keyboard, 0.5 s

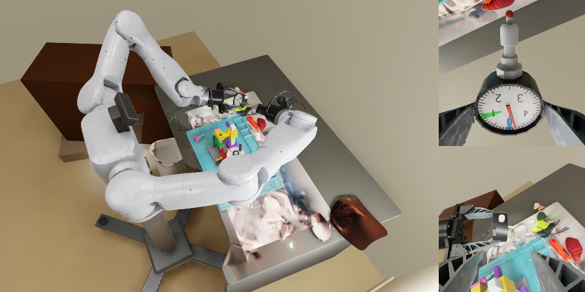R 169 815 761, -38 48 79, 87 48 13, 47. L 86 870 863, 93 34 17, -8 -27 96, 64. Camera 1118, 0 82 57, 100 0 0

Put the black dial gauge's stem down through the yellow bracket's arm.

L> d29 r20 s33 i5 e7 l4 x17
